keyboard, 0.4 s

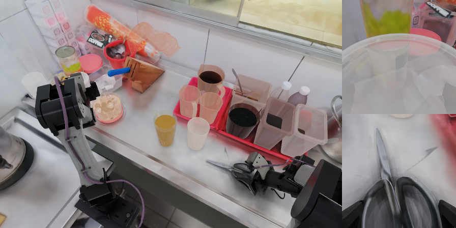R 275 740 298, -63 58 51, 61 -5 79, 73. L -403 645 654, -36 18 92, 93 0 36, 89. Camera 767, 0 79 61, 100 0 0

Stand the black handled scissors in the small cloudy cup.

R> a14 r53 w2 i2 q7 l15 x18 L> d2 r6 s5
